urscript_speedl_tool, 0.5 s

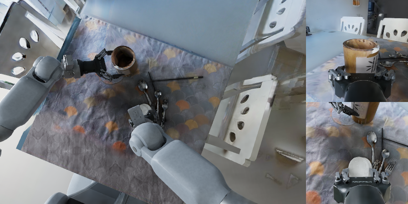R -51 858 56, -10 94 32, 92 -4 39, 64. L -134 846 277, 90 37 22, 24 0 -97, 96. Camera 893, 0 99 13, 100 0 0

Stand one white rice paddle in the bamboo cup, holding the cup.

speedl(in_tool([0.023, 0.003, -0.061, 0.00, 0.00, 0.00]), a=5) # right
rq_move(197) # right
speedl(in_tool([0.000, 0.000, 0.000, 0.00, 0.00, 0.00]), a=5) # left
rq_move(40) # left
